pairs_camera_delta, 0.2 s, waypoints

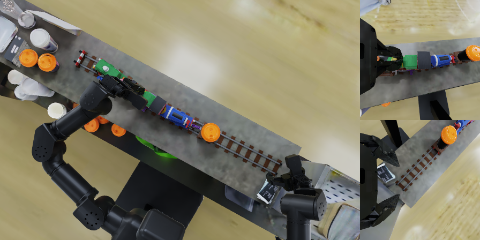R 444 220 1263, -7 -18 98, 96 -28 2, 94. L -180 -126 1303, 30 2 95, -58 80 16, 2. Camera 1438, 0 -8 -100

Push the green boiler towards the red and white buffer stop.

R: position x=+0 y=+0 z=+0 rotation rx=+0.0 ry=+0.1 rz=+0.0 grip=+1 | L: position x=-14 y=-8 z=+3 rotation rx=-0.6 ry=-0.4 rz=+0.4 grip=-1
